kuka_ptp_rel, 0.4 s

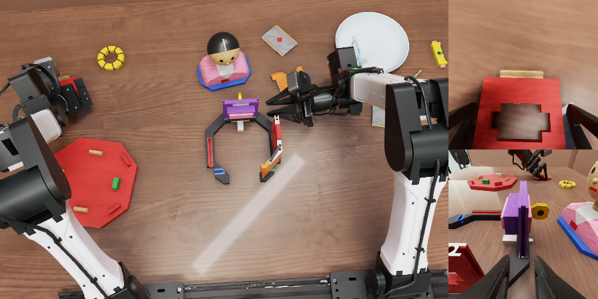R joints 3 132 79 -30 -76 -83, 402 -64 52, 1 96 -27, 100 -1 0, 26. L joints 23 124 69 10 6 6, 494 442 14, 69 17 -70, 25 -97 2, 92. Camera 30 52 850, 33 0 -94, -6 -100 -2

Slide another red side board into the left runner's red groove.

R: GRIP(25.0)
L: PTP_REL {A1 -0.13, A2 0.09, A3 0.13, A4 0.00, A5 -0.07, A6 -0.08}
L: GRIP(93.2)
